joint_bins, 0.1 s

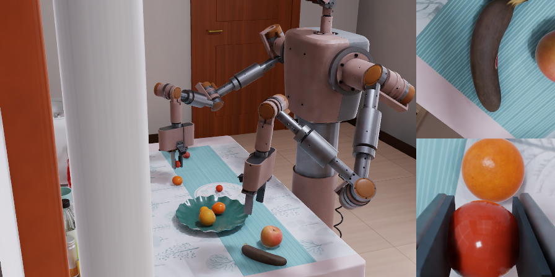R joints 154 -90 -127 -58 36 112 -71, 524 -150 82, 0 0 -100, 97 25 0, 23. L joints -121 -57 118 -120 -52 119 -2, 442 422 178, 7 -7 -99, -72 -70 0, 78. Camera 989 1665 878, -29 -89 -35, -95 31 0

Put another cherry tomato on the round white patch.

121 120 129 118 121 135 136 68 128 128 128 128 128 128 128 254
